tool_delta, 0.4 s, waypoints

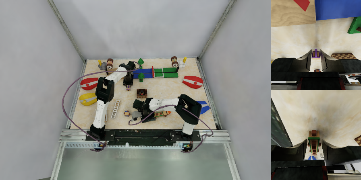R 86 953 298, 0 100 1, -21 -1 98, 55. L -95 950 573, 1 99 17, 100 0 -6, 31. Camera 972, -3 87 49, 100 4 0

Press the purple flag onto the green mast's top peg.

R500500500500500500496 L500500500499500499496
